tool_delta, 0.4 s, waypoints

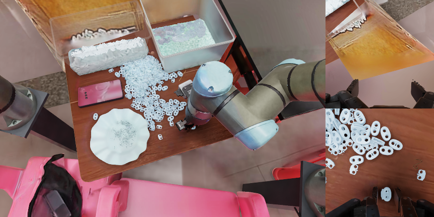R 105 684 214, 0 100 0, 87 0 49, 30. L -446 238 635, 11 89 45, -97 -1 25, 88. Camera 700, 0 93 37, 100 -1 0

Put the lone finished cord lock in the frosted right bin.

R499500501500500500497
